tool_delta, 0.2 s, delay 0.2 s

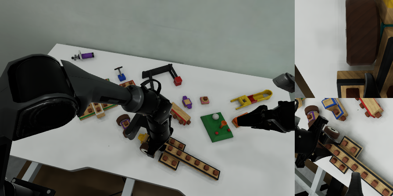R 263 419 218, -58 77 26, 81 56 17, 61. L 50 584 218, 16 98 -10, 44 2 90, 31. Camera 643, 0 82 57, 100 0 0

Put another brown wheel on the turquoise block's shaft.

R500500500500500500501 L498501503498501503469
